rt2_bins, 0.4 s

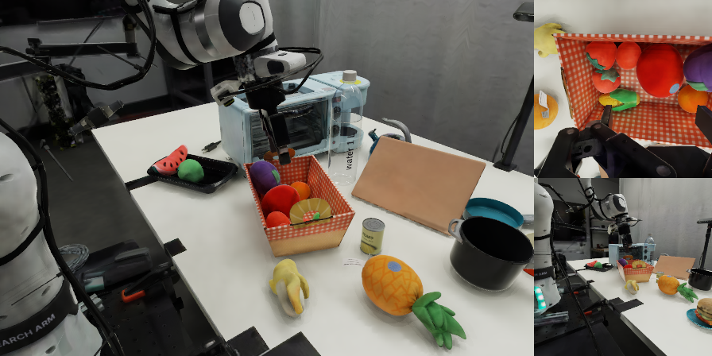R 481 89 165, 10 -21 -97, 37 92 -16, 88. Camera 104 -456 497, 46 74 -50, 84 -55 -4

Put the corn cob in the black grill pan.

0 142 101 117 131 127 120 0
